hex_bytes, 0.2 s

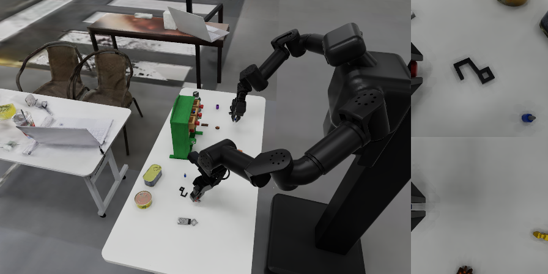R 177 1005 1212, -12 99 4, -98 -12 13, 9. L -41 1004 676, -40 91 -9, 70 37 61, 20. Camera 1042, 0 69 73, 100 0 0

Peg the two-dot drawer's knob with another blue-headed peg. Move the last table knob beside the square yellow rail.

8037FC7FE7F87FECBBFFF7FD7F17FA8107F2BA6FFF
